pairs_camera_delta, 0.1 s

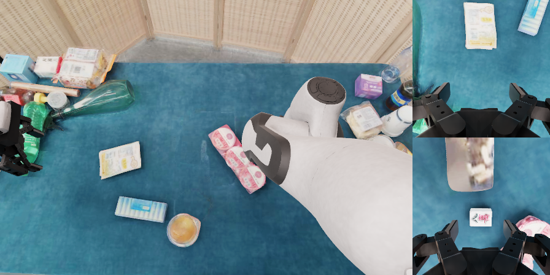R 222 40 810, 1 39 92, -50 80 -33, 66. L -432 36 722, 27 33 90, 18 90 -39, 85. Camera 845, -2 -39 -92

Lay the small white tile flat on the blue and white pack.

R: position x=-4 y=+0 z=+9 rotation rx=-0.2 ry=+0.9 rz=+1.2 grip=+1 | L: position x=+0 y=+0 z=+0 rotation rx=+0.0 ry=-0.1 rz=+0.0
